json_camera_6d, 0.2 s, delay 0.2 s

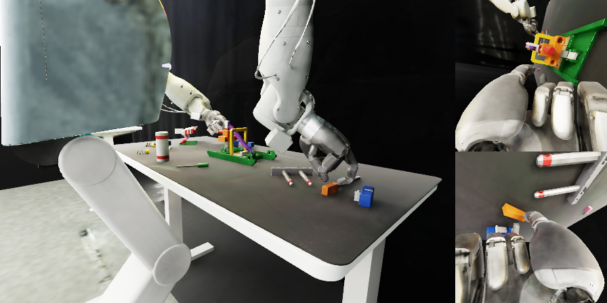R 244 66 549, 21 90 39, -67 -15 72, 22, tips -36 -80 201, -31 -106 199, -18 -75 101, 2 -78 93, 20 -85 82. L 4 -103 1002, 28 28 -92, 46 80 38, 20, tips -44 86 194, -44 113 195, -21 77 100, 0 79 94, 18 86 83. Camera 200, 0 -98 -19
{"right": {"position": [0.244, 0.066, 0.549], "rotation": [-0.710, 0.413, -0.571, -0.672, -0.153, 0.725], "gripper": 0.022, "thumb": [-0.036, -0.080, 0.201], "index": [-0.031, -0.106, 0.199], "middle": [-0.018, -0.075, 0.101], "ring": [0.002, -0.078, 0.093], "little": [0.020, -0.085, 0.082]}, "left": {"position": [0.004, -0.103, 1.002], "rotation": [-0.843, 0.530, -0.092, 0.462, 0.801, 0.380], "gripper": 0.020, "thumb": [-0.044, 0.086, 0.194], "index": [-0.044, 0.113, 0.195], "middle": [-0.021, 0.077, 0.100], "ring": [0.000, 0.079, 0.094], "little": [0.018, 0.086, 0.083]}}

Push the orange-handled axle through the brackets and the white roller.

{"right": {"position": [0.244, 0.064, 0.547], "rotation": [-0.711, 0.412, -0.570, -0.671, -0.153, 0.726], "gripper": 0.024, "thumb": [-0.036, -0.081, 0.200], "index": [-0.031, -0.106, 0.199], "middle": [-0.018, -0.075, 0.101], "ring": [0.002, -0.078, 0.094], "little": [0.020, -0.085, 0.082]}, "left": {"position": [0.004, -0.103, 1.002], "rotation": [-0.843, 0.529, -0.092, 0.461, 0.801, 0.382], "gripper": 0.026, "thumb": [-0.044, 0.086, 0.194], "index": [-0.043, 0.113, 0.194], "middle": [-0.021, 0.077, 0.100], "ring": [0.000, 0.079, 0.094], "little": [0.018, 0.086, 0.083]}}
